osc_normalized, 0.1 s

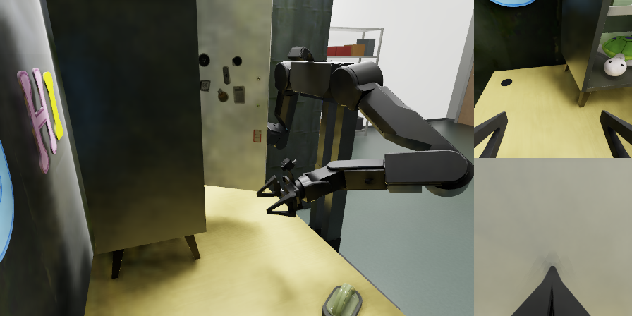R 348 -104 333, 69 73 -4, 73 -69 0, 0. L 349 282 253, 96 -14 -26, -15 -99 0, 99. Camera 676 933 651, -32 -88 -34, -94 35 0

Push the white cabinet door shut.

[0.093, 0.101, 0.011, 0.017, 0.002, -0.056, 1.00, 0.000, 0.000, 0.000, 0.000, 0.000, 0.000, -1.00]
